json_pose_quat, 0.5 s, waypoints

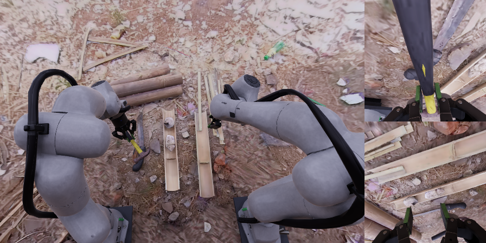R 402 -168 260, 9 34 -94, -97 26 0, 52. L 402 249 145, -35 -24 -91, 56 -83 0, 25. Camera -157 2 1194, 52 -3 -85, -7 -100 -1
{"right": {"position": [0.402, -0.168, 0.260], "rotation": [0.141, -0.599, 0.781, 0.107], "gripper": 0.052}, "left": {"position": [0.402, 0.249, 0.145], "rotation": [0.065, 0.935, 0.283, -0.206], "gripper": 0.025}}

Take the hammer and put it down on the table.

{"right": {"position": [0.400, -0.170, 0.256], "rotation": [0.138, -0.601, 0.780, 0.106]}, "left": {"position": [0.380, 0.364, 0.094], "rotation": [0.021, 0.971, 0.099, -0.217], "gripper": 0.000}}
